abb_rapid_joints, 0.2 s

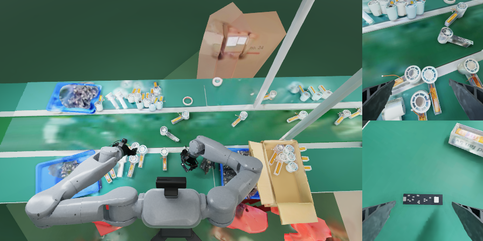R joints -34 -46 4 -98 1 14 65, 300 -67 46, -20 31 -93, 84 55 0, 78. L joints 52 11 -29 -132 -97 29 17, 361 275 205, 56 -20 -80, -31 -95 2, 78. Camera -86 -31 1347, 49 0 -87, 0 -100 1
T_ROB_R: MoveAbsJ [-34.1,-45.5,3.5,-97.7,0.8,14.1,65.2], vmax, fine, tool0;
T_ROB_R: g_MoveTo 78.4;
T_ROB_L: MoveAbsJ [51.8,11.5,-29.0,-132.1,-97.3,28.6,17.0], vmax, fine, tool0;
T_ROB_L: g_MoveTo 78.4;

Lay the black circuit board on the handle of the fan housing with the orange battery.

T_ROB_R: MoveAbsJ [-35.8,-47.0,2.3,-94.9,0.0,12.5,63.2], vmax, fine, tool0;
